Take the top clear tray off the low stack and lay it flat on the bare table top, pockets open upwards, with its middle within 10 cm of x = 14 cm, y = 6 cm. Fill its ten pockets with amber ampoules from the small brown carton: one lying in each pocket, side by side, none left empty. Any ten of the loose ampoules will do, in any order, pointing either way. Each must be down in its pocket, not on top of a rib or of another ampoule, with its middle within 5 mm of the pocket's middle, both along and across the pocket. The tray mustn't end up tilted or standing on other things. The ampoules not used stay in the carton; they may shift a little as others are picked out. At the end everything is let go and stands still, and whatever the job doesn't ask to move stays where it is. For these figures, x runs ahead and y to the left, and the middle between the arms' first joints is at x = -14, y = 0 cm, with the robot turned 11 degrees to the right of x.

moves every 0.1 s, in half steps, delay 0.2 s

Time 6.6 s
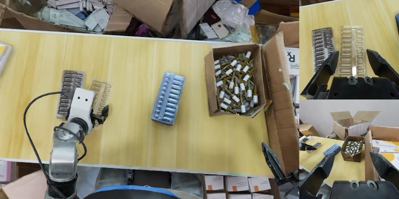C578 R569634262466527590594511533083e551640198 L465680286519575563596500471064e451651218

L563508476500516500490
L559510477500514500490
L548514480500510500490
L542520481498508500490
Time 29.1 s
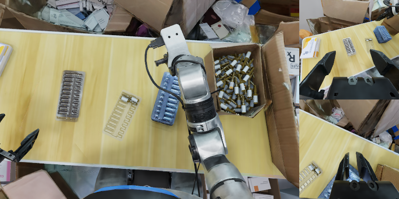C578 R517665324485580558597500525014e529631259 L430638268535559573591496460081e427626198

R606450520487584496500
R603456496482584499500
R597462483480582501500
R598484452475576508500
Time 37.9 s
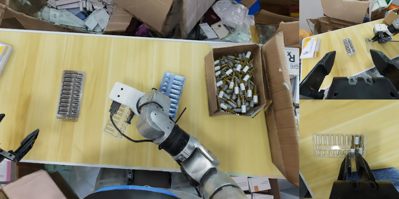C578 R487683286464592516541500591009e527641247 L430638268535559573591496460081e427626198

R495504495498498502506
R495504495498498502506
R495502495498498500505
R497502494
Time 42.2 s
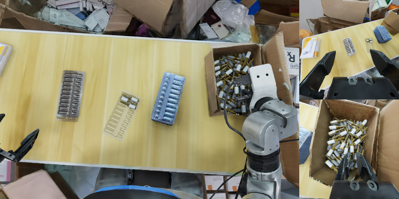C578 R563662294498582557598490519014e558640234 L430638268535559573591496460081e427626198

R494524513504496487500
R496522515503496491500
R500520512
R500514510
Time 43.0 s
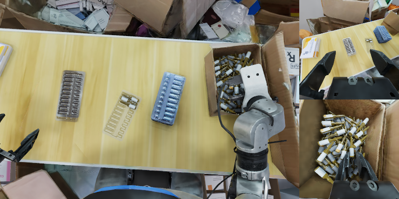C578 R563667297505580559596480520014e554643233 L430638268535559573591496460081e427626198

R494504499
R494504501498500502492
R494504499498500502492
R496502499
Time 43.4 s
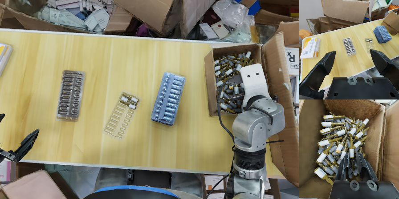C578 R563667297505581559596480520010e553643234 L430638268535559573591496460081e427626198

R496502499
R496502499
R496502499
R495490497502494502500
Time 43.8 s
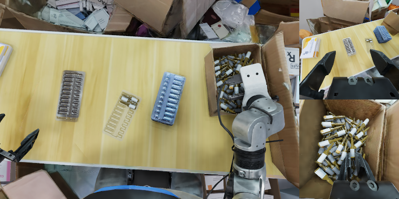C578 R563667297505581559596480519009e553643234 L430638268535559573591496460081e427626198

R495476493505490503500
R488468488513472508500
R484462488524460510500
R469458485531442519500
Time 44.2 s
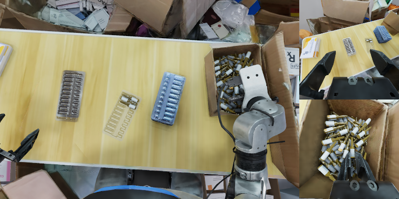C578 R562666295500580560595482524009e554643231 L430638268535559573591496460081e427626198

R459450482536434525500
R423434472527436532500
R397418464518442536500
R369426464500456526500
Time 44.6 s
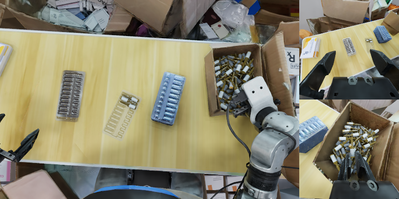C578 R552659290462567564582493556009e556643224 L430638268535559573591496460081e427626198

R355444468489468518500e520484537
R346486484485468504500e509486557
R347528492481464497500
R348564498480460489500
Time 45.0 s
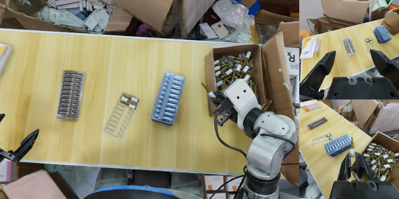C578 R528651287443565551568503573009e555642230 L430638268535559573591496460081e427626198

R359580502481458481500
R369590492483462468500
R374590485484466460500
R393580474487474457500
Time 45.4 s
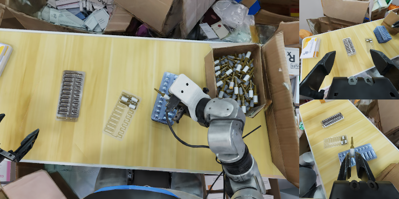C578 R502663286441575528549506587009e547642241 L430638268535559573591496460081e427626198

R414572471489482457500
R450558478493490467500
R470544489497496478500
R488524500500500490500
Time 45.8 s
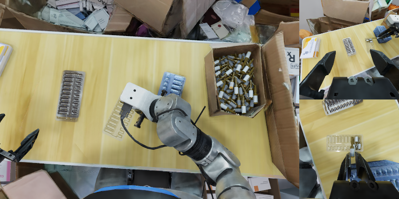C578 R487673281454587516540504592009e537641247 L430638268535559573591496460081e427626198

R493506507
R497498509
R497494507
R495494507
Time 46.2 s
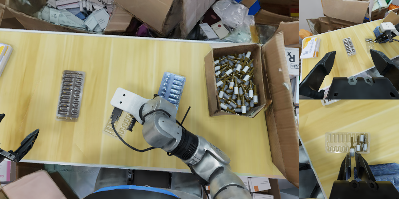C578 R487677281460590515541503591009e533641248 L430638268535559573591496460081e427626198

R495494507
R495494507
R497494505
R499496504
hold
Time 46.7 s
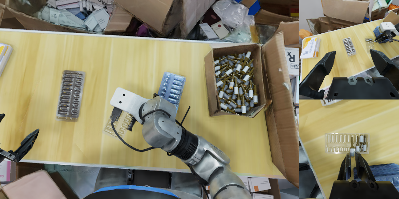C578 R487677281459590516540502592009e532641248 L430638268535559573591496460081e427626198

hold
hold
hold
hold
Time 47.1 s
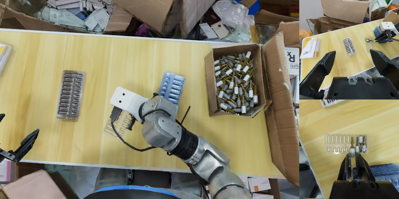C578 R486677282459590517540501592009e532641248 L430638268535559573591496460081e427626198

R494506503
R489510506
R487522508
R489530506
R492530503
R497530496
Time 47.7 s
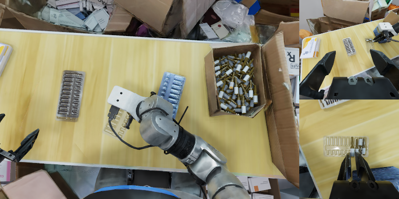C578 R484679284459589518540500592009e530641247 L430638268535559573591496460081e427626198

R499524496
R497518492
R497512492
R498510490
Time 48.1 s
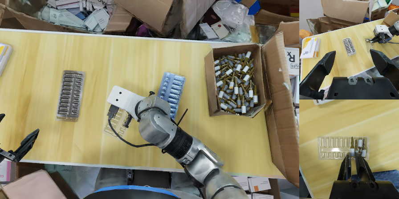C578 R484682284459589519541499591009e529642246 L430638268535559573591496460081e427626198

R499508492496500501506
R498506490496498501506
R498506490496500501505
R498506490
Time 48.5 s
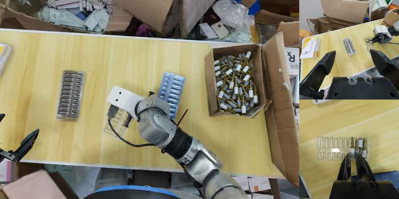C578 R484683284459589519541499591014e529642246 L430638268535559573591496460081e427626198

R499504492
R499502496
R504490499500496498500
R508478501500494498500
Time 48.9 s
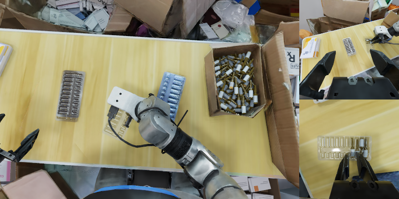C578 R484683284459590518541501591014e530642247 L430638268535559573591496460081e427626198

R528458514503482491500
R546446523506472485500
R575438537508456476500
R587436541510446472500e575434555
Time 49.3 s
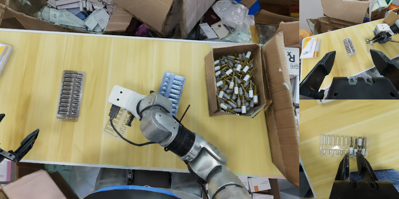C578 R489677286463591516533496594014e534638251 L430638268535559573591496460081e427626198

R602432547514442472500e585426541
R605428550520442473500
R613424551523448478500
R610424543522450482500
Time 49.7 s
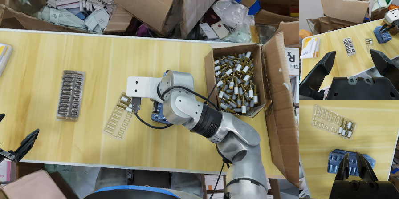C578 R509666295477596513496485599014e550625258 L430638268535559573591496460081e427626198

R614424541523454490500
R616422541524456496500e581426463
R621444525513454506500e568436457
R624468513500454512500
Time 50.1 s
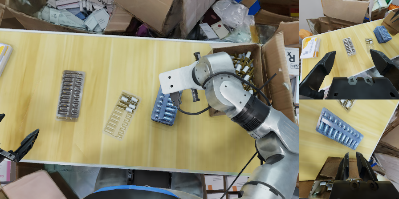C578 R531656300481597516467478592014e564615255 L430638268535559573591496460081e427626198

R595500501493456519500
R582522495488466516500
R552526496492480511500
R531524501495490507500
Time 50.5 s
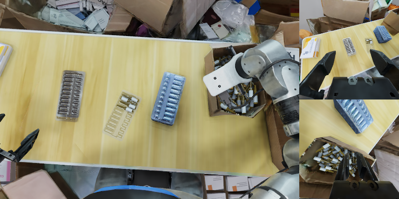C578 R546659299471596503446481582014e568611253 L430638268535559573591496460081e427626198

R519508505
R513496508
R512488510506504499500
R510486513506506501500
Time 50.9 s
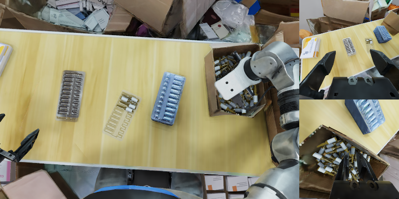C578 R548662298469595499443482580014e565613255 L430638268535559573591496460081e427626198

R510486511506506501500
R512486510504506501500
R507488509504504501500
R503492506
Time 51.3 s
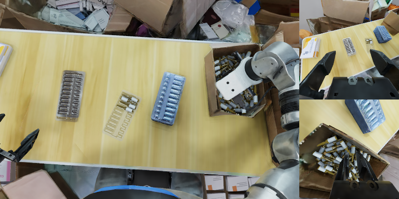C578 R549662298469595501444481581014e566613255 L430638268535559573591496460081e427626198

R499494504
R498496502
R498496502
hold
